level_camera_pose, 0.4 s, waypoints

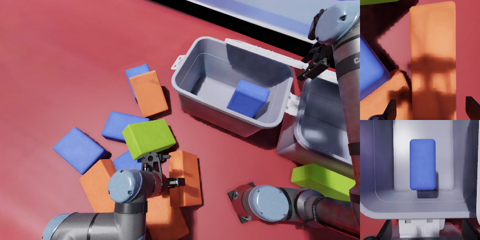R 437 482 423, -14 99 7, 45 0 89, 88. L -38 719 59, 30 95 8, 95 -31 6, 88. Camera 904, 0 91 43, 100 0 0
R609620356486599507545500589088 L490680265530595508595469506088

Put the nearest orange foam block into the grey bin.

L491681263530595508595469506088
